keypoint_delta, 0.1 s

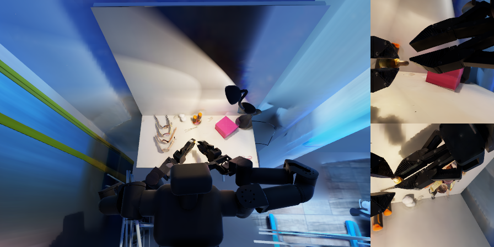R 75 1096 345, -56 48 68, 7 -79 61, 23. L 35 1125 371, 62 10 77, 12 97 -22, 15. Camera 1198, -1 92 40, 100 1 0

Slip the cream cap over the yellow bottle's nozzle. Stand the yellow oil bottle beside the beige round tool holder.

R505530483492473520486454506 L500500500499486503502514496
